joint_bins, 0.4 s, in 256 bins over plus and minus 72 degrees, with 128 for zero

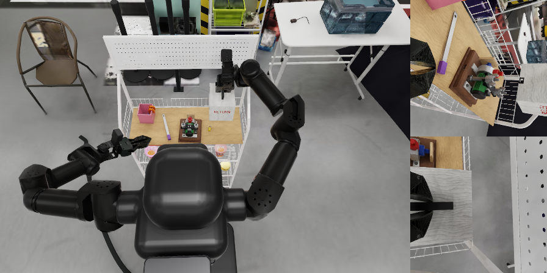R joints -91 -34 80 -68 -150 53 -74, 617 -175 310, 41 -1 -91, -3 -100 0, 12. L joints -42 77 -85 -101 58 -15 -20, 453 213 112, 51 -75 -42, -83 -56 0, 0. Camera -196 -49 1268, 50 -3 -87, -3 -100 2

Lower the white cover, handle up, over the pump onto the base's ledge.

124 133 132 116 118 111 118 0 128 128 128 128 128 128 128 0
